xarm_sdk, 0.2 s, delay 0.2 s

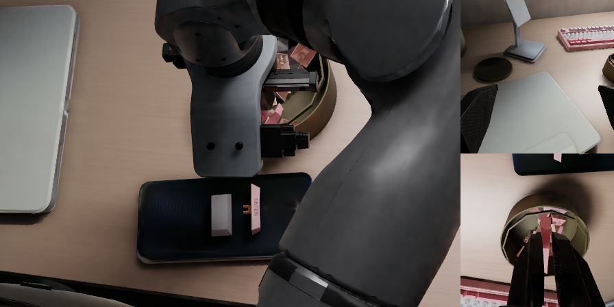R 253 -49 94, 0 1 -100, -11 99 1, 7. L 169 279 190, 90 -36 -26, -36 -93 3, 82. Camera 20 -212 708, 28 27 -92, 17 -96 -23
right.set_servo_cartesian([252.7, -49.0, 93.8, 179.3, 0.3, -174.0])
right.set_gripper_position(68)
left.set_servo_cartesian([168.8, 279.3, 189.6, 172.9, -75.0, -14.4])
left.set_gripper_position(850)

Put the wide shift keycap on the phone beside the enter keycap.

right.set_servo_cartesian([226.8, -57.8, 90.3, 178.8, 1.1, -173.5])
right.set_gripper_position(0)
left.set_servo_cartesian([168.8, 279.2, 189.7, 173.0, -75.0, -14.5])
